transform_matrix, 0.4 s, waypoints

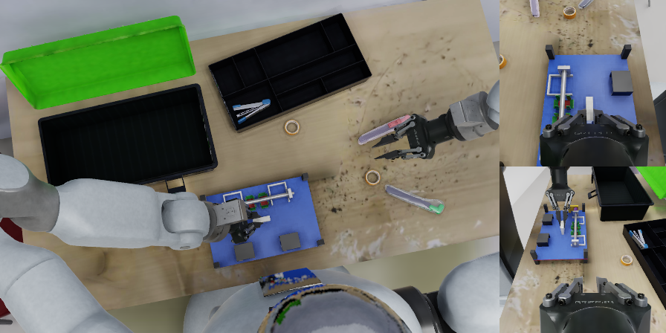R 305 -271 162, 1 71 -70, 100 -2 0, 21. L 230 -5 49, -1 -51 -86, -100 0 1, 11. Camera 95 49 1343, 20 -4 -98, -21 -98 0
right matrix: 0.020 1.000 0.013 0.305 0.704 -0.023 0.710 -0.271 0.710 -0.005 -0.704 0.162; gripper: 0.021
left matrix: 0.001 -1.000 -0.006 0.230 -0.862 0.003 -0.506 -0.005 0.506 0.006 -0.862 0.049; gripper: 0.011

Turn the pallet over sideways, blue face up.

right matrix: 0.021 1.000 0.013 0.305 0.703 -0.024 0.711 -0.271 0.711 -0.006 -0.703 0.162; gripper: 0.020
left matrix: 0.001 -1.000 -0.006 0.230 -0.862 0.002 -0.507 -0.004 0.507 0.006 -0.862 0.049; gripper: 0.023
